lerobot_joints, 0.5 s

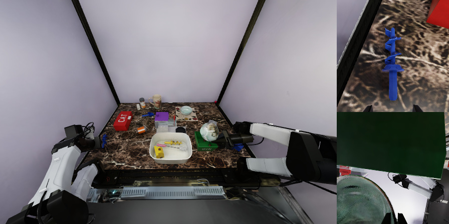R joints -8 67 30 -64 -72 70, 147 -259 138, 8 95 -31, -99 4 -14, 8. L joints 31 32 24 -47 8 10, 171 476 85, 55 18 -81, 32 -95 0, 42. Camera -170 14 643, 76 -1 -65, -1 -100 0
{"right_j1.pos": -7.7, "right_j2.pos": 66.7, "right_j3.pos": 30.4, "right_j4.pos": -64.4, "right_j5.pos": -71.7, "right_j6.pos": 70.1, "right_grip.pos": 9, "left_j1.pos": 31.2, "left_j2.pos": 31.7, "left_j3.pos": 23.8, "left_j4.pos": -46.6, "left_j5.pos": 7.7, "left_j6.pos": 9.6, "left_grip.pos": 45}

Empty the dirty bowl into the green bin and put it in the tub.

{"right_j1.pos": -3.7, "right_j2.pos": 61.4, "right_j3.pos": 36.7, "right_j4.pos": -68.6, "right_j5.pos": -64.5, "right_j6.pos": 71.9, "right_grip.pos": 0, "left_j1.pos": 30.7, "left_j2.pos": 31.6, "left_j3.pos": 22.6, "left_j4.pos": -44.9, "left_j5.pos": 6.5, "left_j6.pos": 8.8, "left_grip.pos": 45}
